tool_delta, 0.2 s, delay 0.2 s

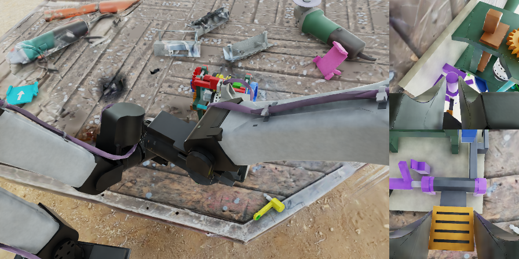R 29 496 311, 26 68 68, 93 1 -36, 48. L -52 510 379, 53 52 67, 21 -85 49, 15. Camera 558, -6 78 62, 100 8 0

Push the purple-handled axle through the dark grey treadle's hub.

R501498500501500500457 L474501501500490501485
